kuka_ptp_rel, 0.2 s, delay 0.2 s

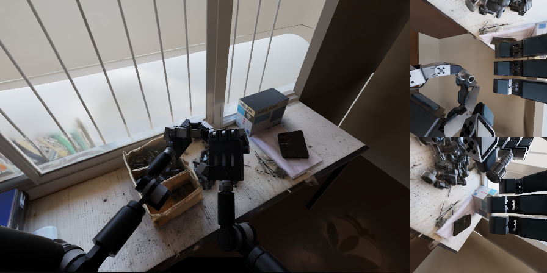R joints 106 -108 -91 -47 7 -64 -67, 520 -79 229, 53 -39 -75, -50 57 -65, 12, tips -111 -70 127, -103 -103 121, -64 -102 118, -43 -121 112. L joints -97 -93 -87 70 -146 -10 -117, 578 -19 257, -44 -88 17, 65 -44 -62, 32, tips -113 68 129, -101 104 130, -79 124 128, -55 142 121. Torso joints 10. Base. Camera 40 1 779, 71 0 -71, 0 -100 0

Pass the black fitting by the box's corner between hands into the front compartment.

R: PTP_REL {A1 0.50, A2 0.00, A3 0.04, A4 0.82, A5 -0.02, A6 -0.83, A7 -0.31}
R: GRIP(10.4)
L: PTP_REL {A1 0.22, A2 -0.45, A3 -0.21, A4 -0.02, A5 0.11, A6 -0.21, A7 0.40}
L: GRIP(31.8)
